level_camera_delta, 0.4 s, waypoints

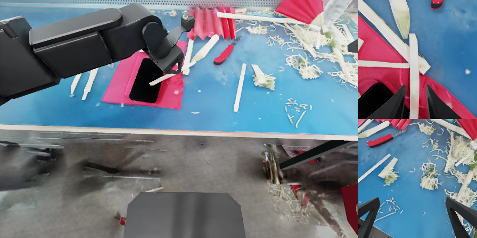R 391 200 299, -27 77 59, 91 -1 42, 99. L -13 337 370, 35 90 26, 59 0 -81, 30. Base. Camera 373, 0 87 50, 100 0 0

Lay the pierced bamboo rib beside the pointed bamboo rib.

L499515499499500501501 B500500500
